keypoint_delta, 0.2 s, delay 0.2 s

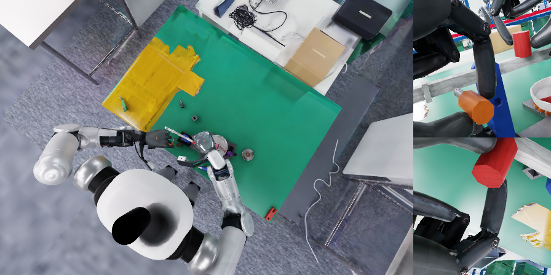R -52 964 103, -20 95 26, -27 -30 91, 18, tips 70 131 57, 54 126 141, 33 96 74, 11 104 76, -12 113 68. L -176 983 85, 56 83 -5, -79 55 26, 15, tips 43 -128 80, 5 -126 144, -10 -96 73, -31 -98 75, -50 -97 68. Camera 1117, 1 99 13, 100 -1 0

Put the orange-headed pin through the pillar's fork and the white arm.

R500500500497497509502503492t501500500 L511502494512493496497501501t500500500i500500500m500500500
